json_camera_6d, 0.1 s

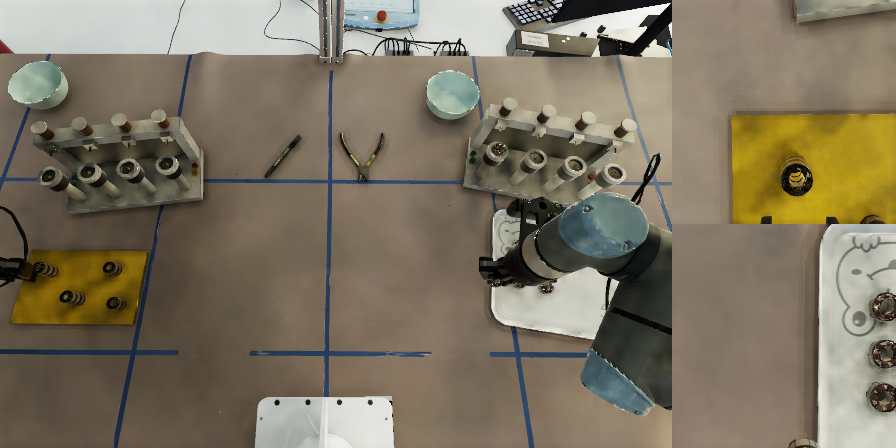R 318 108 716, 0 36 93, 99 14 -6, 25. L -626 103 728, -1 35 94, 100 2 0, 39. Camera 802, 0 -35 -93
{"right": {"position": [0.318, 0.108, 0.716], "rotation": [0.156, -0.923, 0.351, 0.988, 0.145, -0.057], "gripper": 0.025}, "left": {"position": [-0.626, 0.103, 0.728], "rotation": [0.015, -0.936, 0.353, 1.000, 0.016, 0.000], "gripper": 0.039}}

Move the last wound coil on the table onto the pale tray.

{"right": {"position": [0.388, 0.148, 0.739], "rotation": [0.181, -0.919, 0.349, 0.983, 0.169, -0.066], "gripper": 0.000}, "left": {"position": [-0.626, 0.103, 0.728], "rotation": [0.015, -0.936, 0.353, 1.000, 0.016, 0.000], "gripper": 0.039}}
